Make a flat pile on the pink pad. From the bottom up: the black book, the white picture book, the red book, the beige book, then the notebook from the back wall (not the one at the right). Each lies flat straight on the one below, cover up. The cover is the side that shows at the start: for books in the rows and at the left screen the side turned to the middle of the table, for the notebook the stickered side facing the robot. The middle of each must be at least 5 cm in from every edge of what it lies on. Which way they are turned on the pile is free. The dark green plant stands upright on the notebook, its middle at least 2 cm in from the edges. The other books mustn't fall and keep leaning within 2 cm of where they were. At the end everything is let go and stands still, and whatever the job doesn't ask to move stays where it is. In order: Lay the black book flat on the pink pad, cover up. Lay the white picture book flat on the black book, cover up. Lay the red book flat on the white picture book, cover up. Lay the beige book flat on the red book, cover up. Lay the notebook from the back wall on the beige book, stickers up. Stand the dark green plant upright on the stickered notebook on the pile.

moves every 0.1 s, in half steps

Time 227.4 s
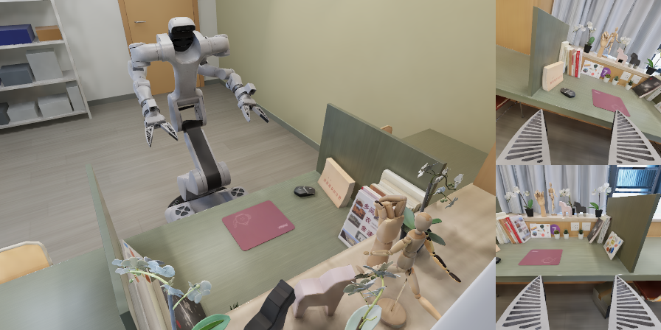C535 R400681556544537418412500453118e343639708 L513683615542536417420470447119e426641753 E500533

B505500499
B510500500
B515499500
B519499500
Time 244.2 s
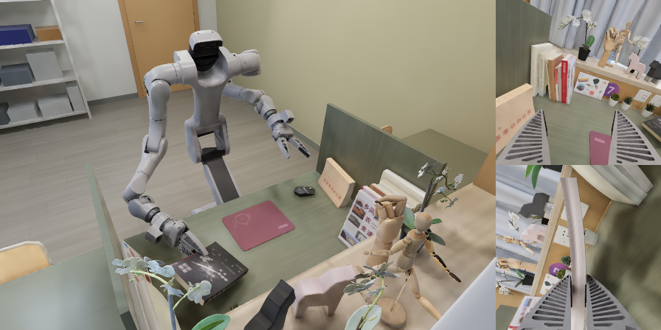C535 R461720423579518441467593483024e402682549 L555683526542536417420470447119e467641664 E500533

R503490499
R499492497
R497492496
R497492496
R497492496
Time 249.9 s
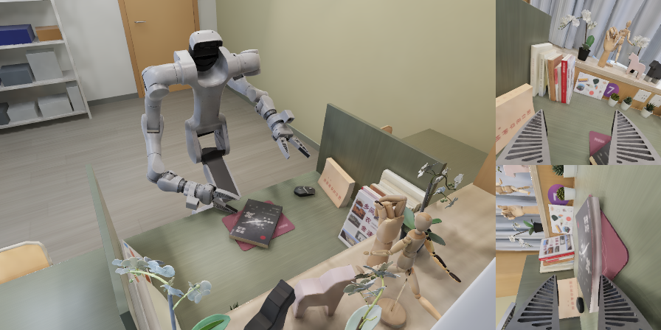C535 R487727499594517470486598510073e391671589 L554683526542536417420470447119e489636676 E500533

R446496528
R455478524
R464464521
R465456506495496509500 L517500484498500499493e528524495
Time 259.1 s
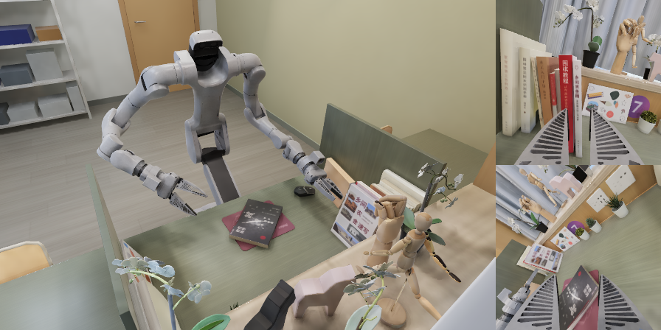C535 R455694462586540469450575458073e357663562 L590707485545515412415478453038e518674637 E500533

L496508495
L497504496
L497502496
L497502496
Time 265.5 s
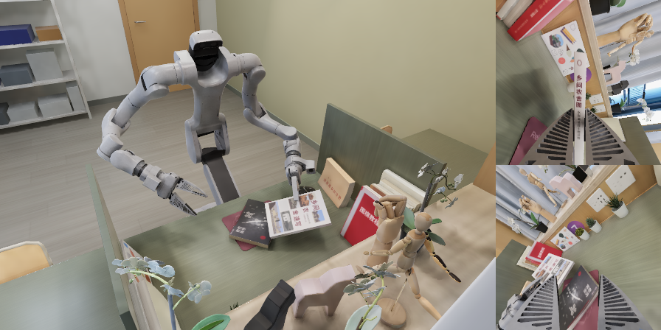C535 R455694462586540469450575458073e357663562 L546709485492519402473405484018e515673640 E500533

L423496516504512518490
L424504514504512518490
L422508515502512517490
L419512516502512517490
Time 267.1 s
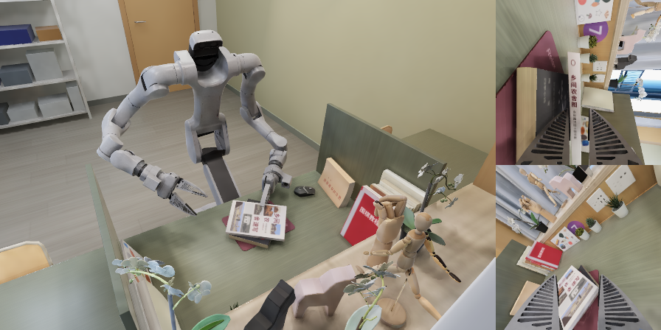C535 R455694462586540469450575458073e357663562 L513724491471516406498401484039e511673641 E500533

L495492502502500501523
L496492507503500499531
L496490512503502499521
L499496527502502501511
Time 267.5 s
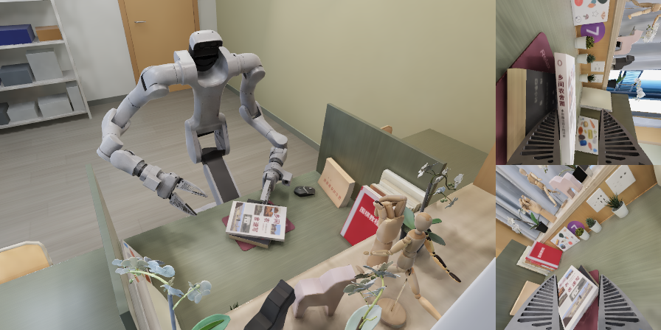C535 R455694462586540469450575458073e357663562 L514721492471516406497401484074e511673642 E500533

L502502538
L504506548
L507504551
L507506554
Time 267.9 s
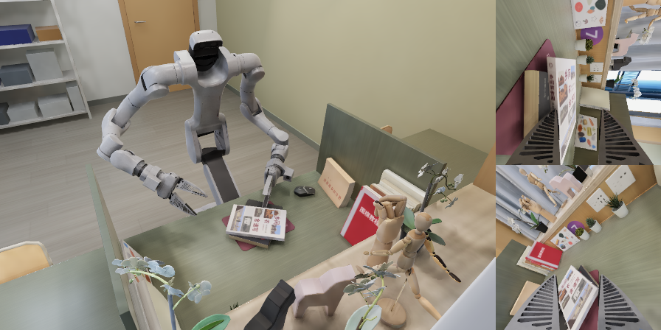C535 R455694462586540469450575458073e357663562 L517720500471515405498401485075e511670648 E500533

L505508555
L505502557
L507494558
L503480554
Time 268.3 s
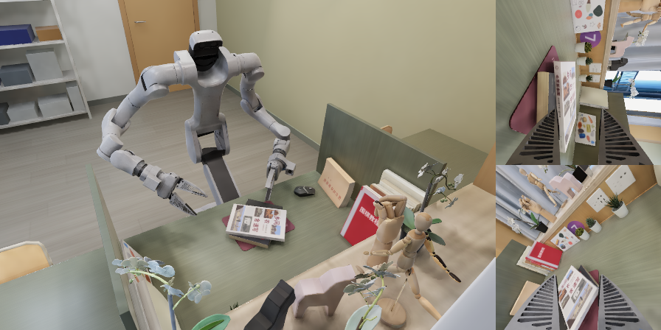C535 R455694462586540469450575458073e357663562 L520717509472515405498401485075e511665654 E500533

L501468548
L499456540
L497450535
L492474523
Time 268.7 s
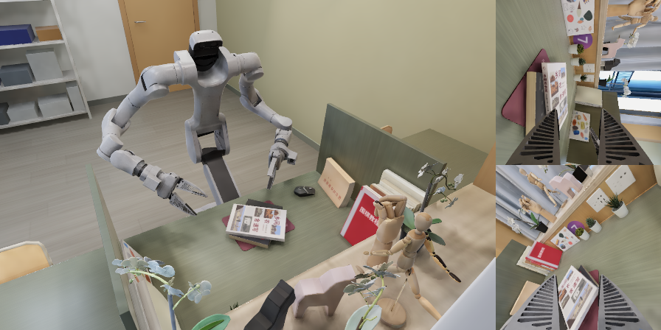C535 R455694462586540469450575458073e357663562 L521707516471515405498401485075e510660660 E500533

L489502512
L492512507
L493510505
L493510505
L493510505
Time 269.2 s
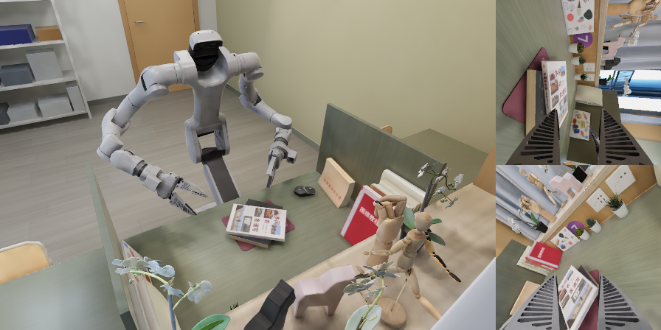C535 R455694462586540469450575458073e357663562 L521707516471516406498401484075e509659661 E500533

L495508504
L496506503
L497504501
hold
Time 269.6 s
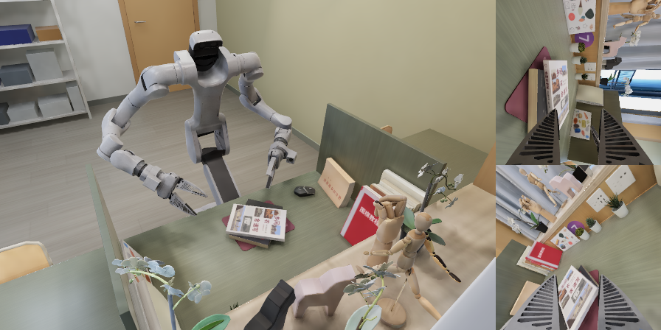C535 R455694462586540469450575458073e357663562 L520707517471516406498401483075e510659661 E500533

hold
hold
L514486483508502486500
L530470466512504473500
L549446451512506465494
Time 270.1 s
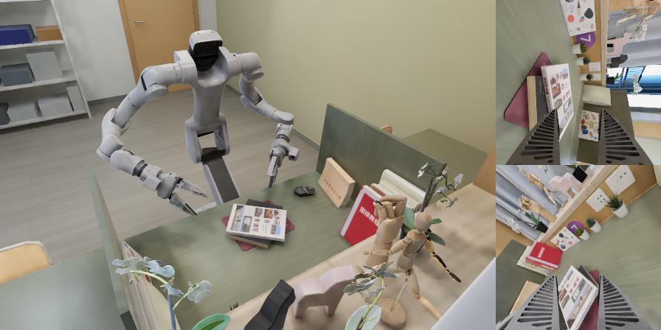C535 R455694462586540469450575458073e357663562 L523705513471527408486404477074e513659660 E500533

L557444449514506466494e578500481
L567440447514506465494e597494475
L570440449515508463500
L578434449514508462495
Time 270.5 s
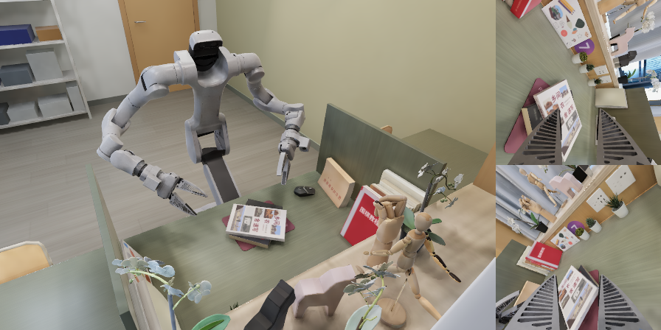C535 R455694462586540469450575458073e357663562 L535695504475544414463413467065e530658655 E500533

L585432448514508462500
L579440454512506465495
L571448461509504471500
L565456464509504475500
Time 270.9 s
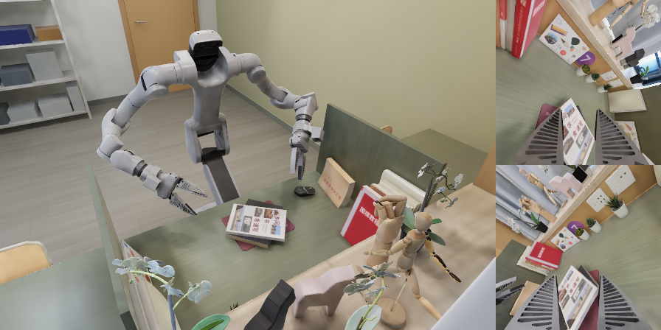C535 R455694462586540469450575458073e357663562 L549686497482556419444426461059e551650646 E500533

L543468475506502485500
L547468475505502487500e561436476
L555468473509502484500e568418471
L569462469510502478500
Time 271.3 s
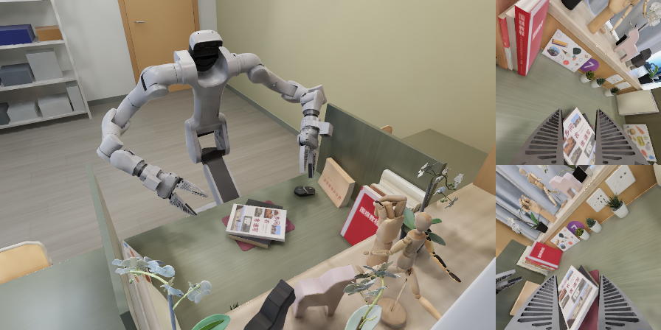C535 R455694462586540469450575458073e357663562 L558681492487562423436435459059e563638640 E500533

L548472478506502485500
L550470479503502486493e536430476
L559472475506502485493e539416469
L571468470508502481500
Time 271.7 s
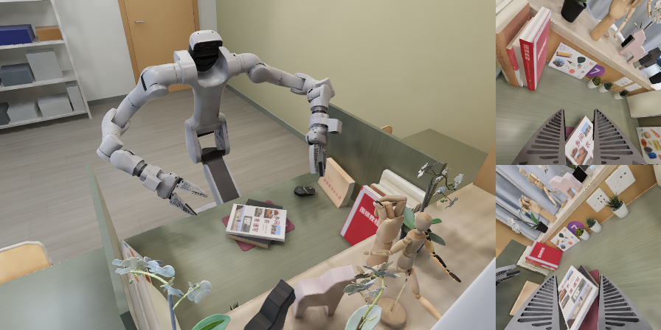C535 R455694462586540469450575458073e357663562 L568678488492567427429444457051e571625633 E500533

L551468477505502487500
L552466476502502488500
L560474473505502487500e520464459
L578464469505502482500e522472451
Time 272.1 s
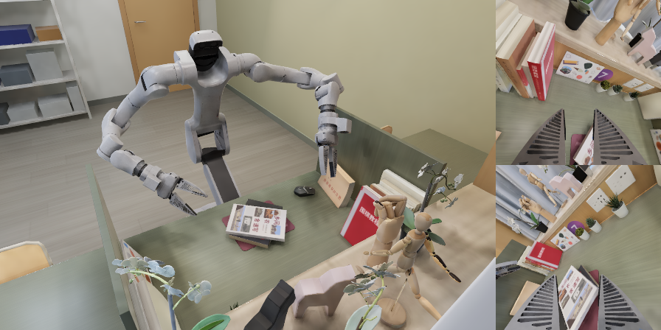C535 R455694462586540469450575458073e357663562 L578676485496572431424453455051e575616626 E500533

L558458472499500486500
L559460470499500486495
L565482471505502487495
L579464463502502483500e518502441
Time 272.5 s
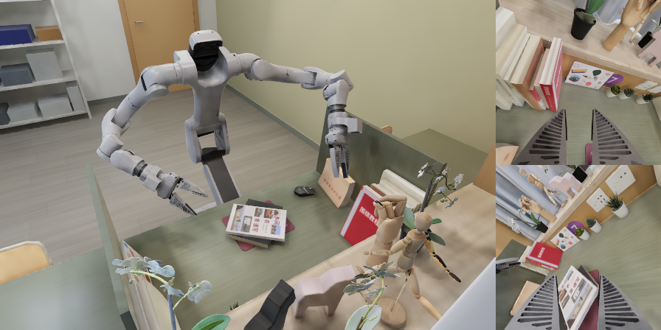C535 R455694462586540469450575458073e357663562 L590675481502575434419463455046e578614617 E500533

L556458469497500489500e512508461
L544478469499502493500
L557498469503502490500
L561488462501502489500
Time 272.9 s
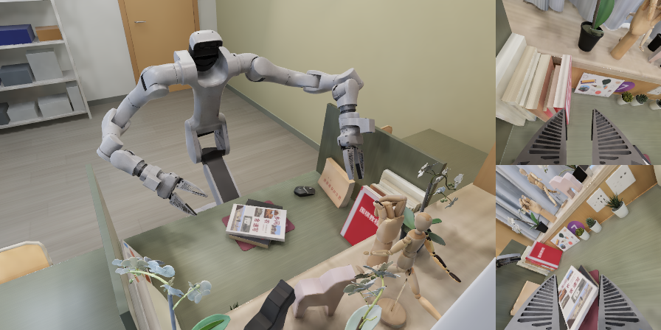C535 R455694462586540469450575458073e357663562 L602674476508576436416470455046e580615609 E500533

L540484472
L529490475499502497500e507480474
L530500478500500496500e505476478
L538490480
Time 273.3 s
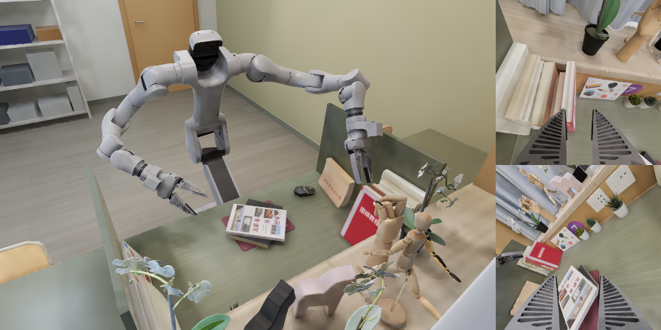C535 R455694462586540469450575458073e357663562 L608675472510577437414474455046e581613603 E500533

L532490483497500496500
L518498487
L513498489
L512498491500500500500e503478490
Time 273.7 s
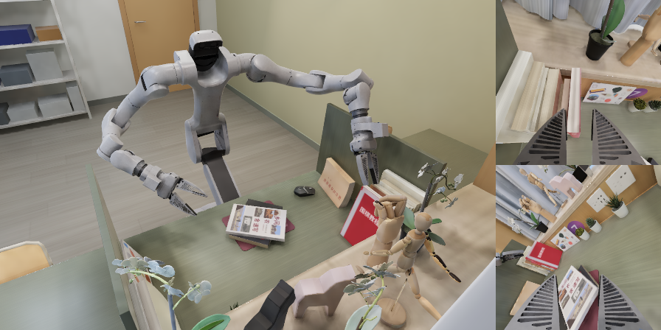C535 R455694462586540469450575458073e357663562 L612676470510577437414475456046e582612600 E500533

L509498491e504476493
L519482490
L516488491496498498500
L514496491
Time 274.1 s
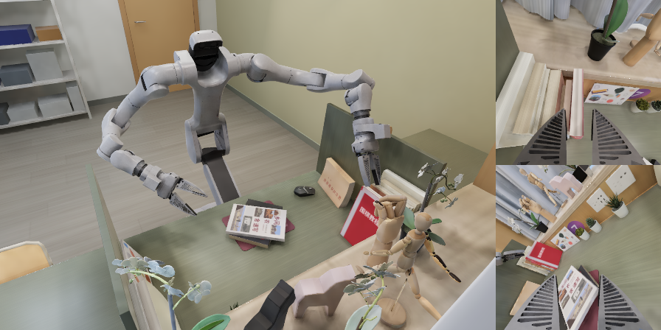C535 R455694462586540469450575458073e357663562 L614676469511577437414476455046e582610599 E500533

L506496492
L503496495e502484496
L502496496e501484498
L507482495
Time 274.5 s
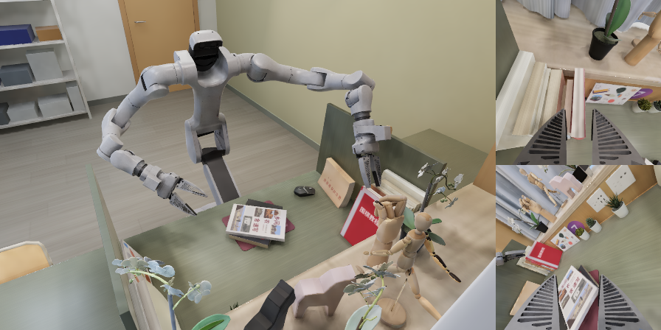C535 R455694462586540469450575458073e357663562 L615677469511577437414477455046e582609599 E500533

L501486494
L500492496
L499494497
L501496498
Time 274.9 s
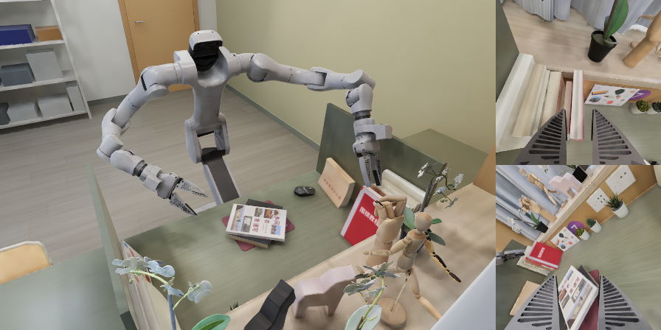C535 R455694462586540469450575458073e357663562 L614676468511577437414476456046e582608599 E500533

hold
hold
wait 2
L504514488
L508530477502502501500
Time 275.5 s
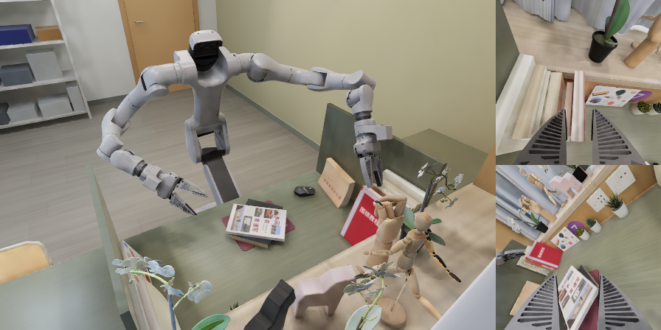C535 R455694462586540469450575458073e357663562 L616678467511577437414476455046e582609598 E500533

L505532473
L500524475
L501524478
L501524478
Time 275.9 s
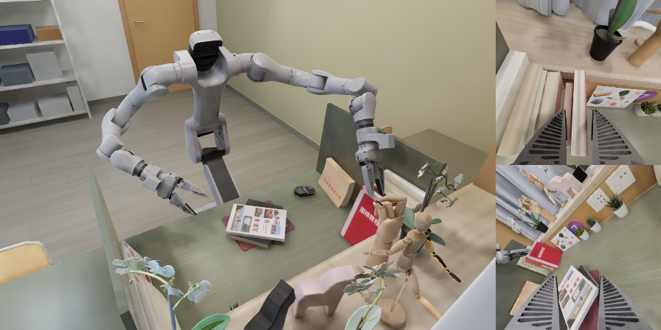C535 R455694462586540469450575458073e357663562 L617683463511577437414476456046e582610593 E500533

L501522478
L501522478e499496481
L500512487497500501460e500494491
L505494491497500501460
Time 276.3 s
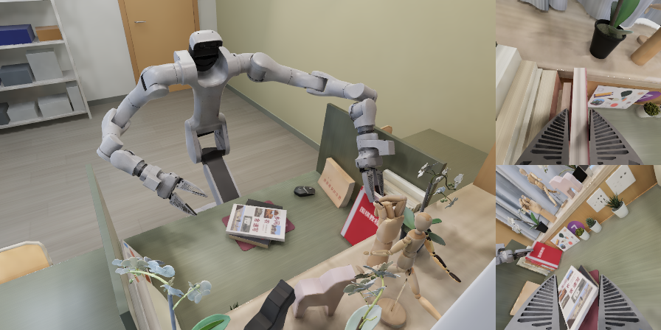C535 R455694462586540469450575458073e357663562 L617687460510577437414475456036e582610590 E500533

L504494497498500499465
L500494496498500499465
L500494496498500499465
L495478504
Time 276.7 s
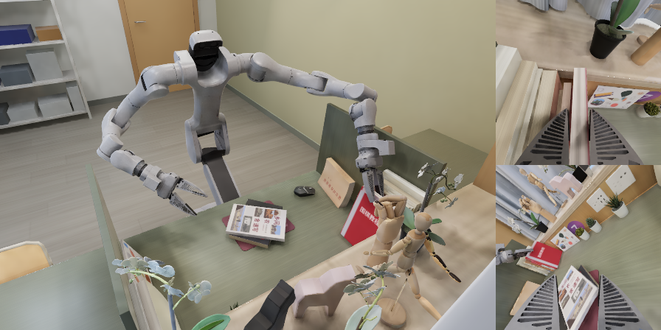C535 R455694462586540469450575458073e357663562 L616687460510577437413475456036e582610591 E500533

L487464511
L473468533
L467478553
L467488566
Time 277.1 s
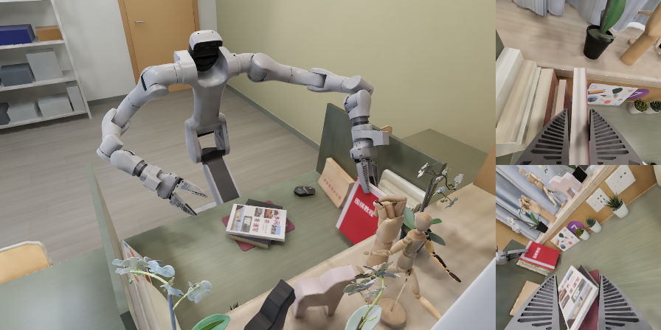C535 R455694462586540469449575458073e357663562 L610680466509576436413475457036e582608599 E500533

L469492570
L476498557
L476498557
L474492557e488486557
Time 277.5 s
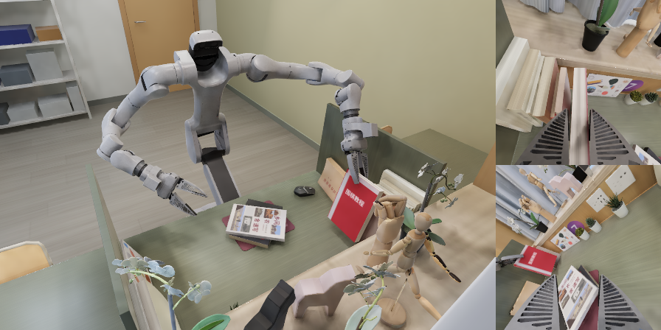C535 R455694462586540469449575458073e357663562 L605676477510576435413475457036e581604611 E500533

L476494553e486488551
L483520541
L481520535
L487496525
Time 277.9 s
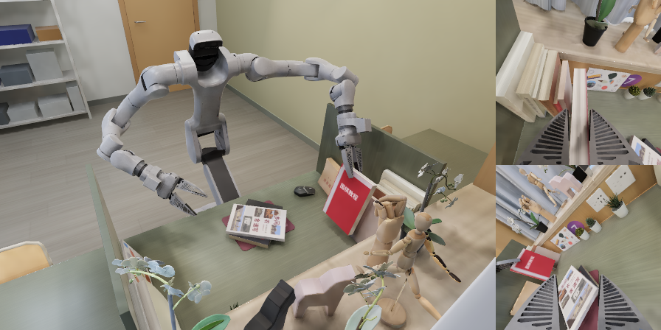C535 R455694462586540469449575458073e357663562 L601677484510576436413475457036e578602618 E500533

L485494524e489492524
L488498523e491502520
L481524526
L481526524505500503490
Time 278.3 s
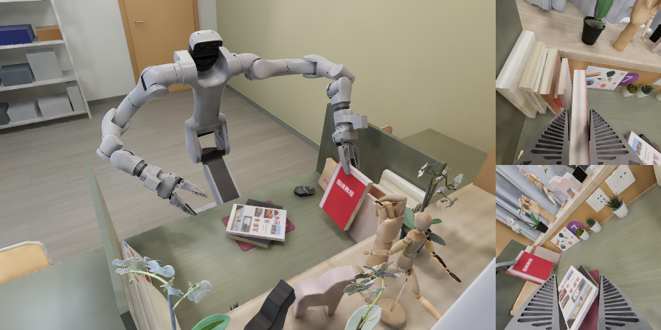C535 R455694462586540469449575458073e357663562 L599675488510576436413475456036e577600622 E500533

L491504513
L492504511
L490510515
L490508515e500524509
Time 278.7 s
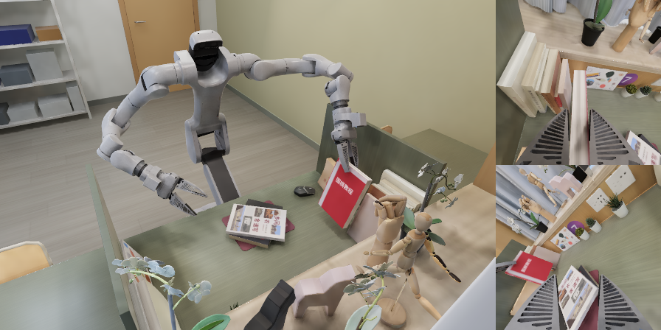C535 R455694462586540469449575458073e357663562 L599674489511576436414476456036e576600624 E500533

L491512513e502538505
L489518508
L496506503
hold
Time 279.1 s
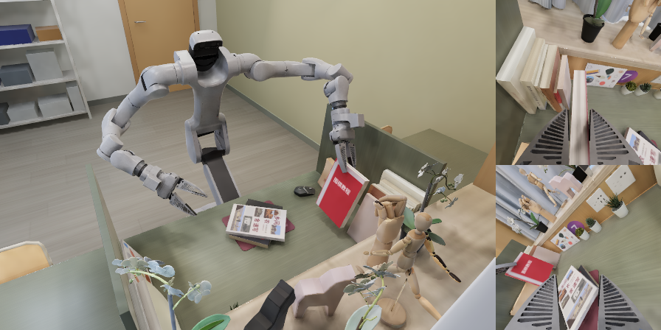C535 R455694462586540469449575458073e357663562 L597675490510576436414475456036e576604624 E500533

hold
hold
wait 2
L472498497497500505490
L443494492494500511490
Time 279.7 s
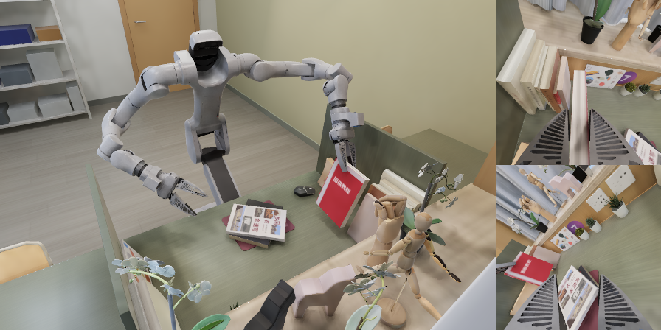C535 R455694462586540469449575458073e357663562 L595674490510576435414473456036e576606625 E500533

L418504492491500516490e497568514
L419510495491500516490e494586515
L414512495491500520490
L411512493489500521490
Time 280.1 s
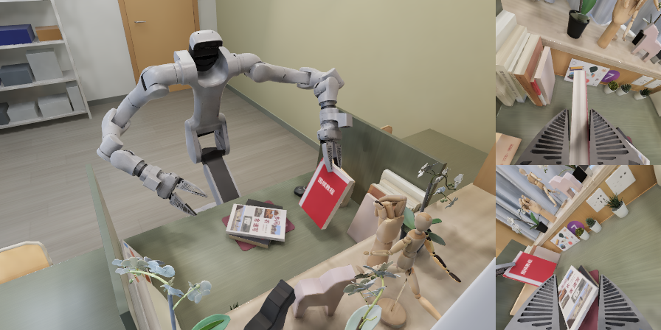C535 R455694462586540469449575458073e357663562 L580674488502572430418462458036e574618629 E500533

L419512495486498522490
L421518499488500523490
L423520500487498525490
L420518498483498527490e467556537
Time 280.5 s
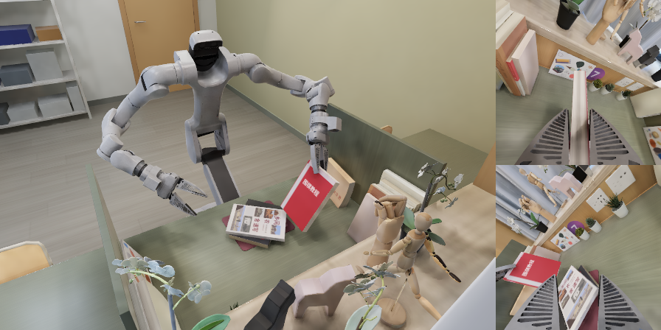C535 R455694462586540469449575458073e357663562 L566676487494564424425446461036e569631634 E500533

L435516499487500525490e472538531
L436524504487498525490
L433524503482496529490
L443516501488500523490
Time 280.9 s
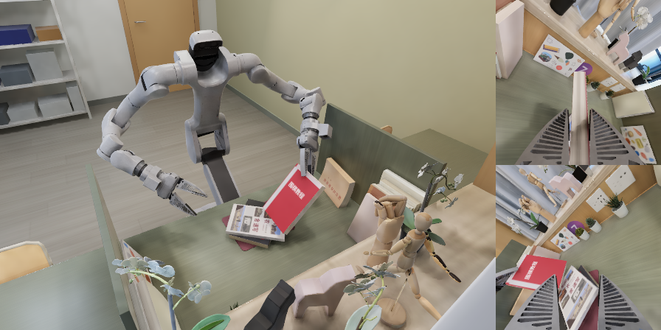C535 R455694462586540469449575458073e357663562 L555681488485555418436431466036e561641640 E500533

L449518502488500523490
L440524502482498529490
L426534508478498536490
L429536510478498536490
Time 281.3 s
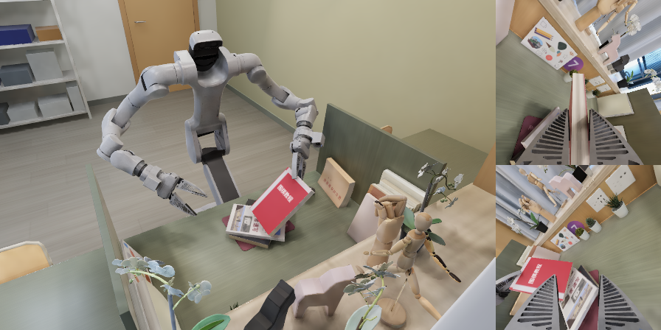C535 R455694462586540469449575458073e357663562 L545686488478541412450418474035e550651645 E500533

L435542511480498537490
L441540509480498537490
L445544509478496536490
L449544511478496536490
